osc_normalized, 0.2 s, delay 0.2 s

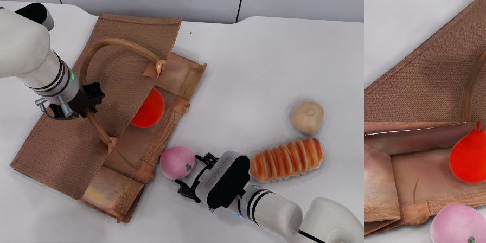R 354 25 23, 39 58 -72, 83 -56 0, 55. L 425 216 159, 9 -8 -99, 49 -86 12, 13. Camera 162 31 937, 31 2 -95, 7 -100 0

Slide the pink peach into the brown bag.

[0.055, 0.156, 0.019, 0.004, -0.011, 0.001, -1.00, -0.002, 0.005, -0.002, 0.005, 0.001, -0.001, 1.00]
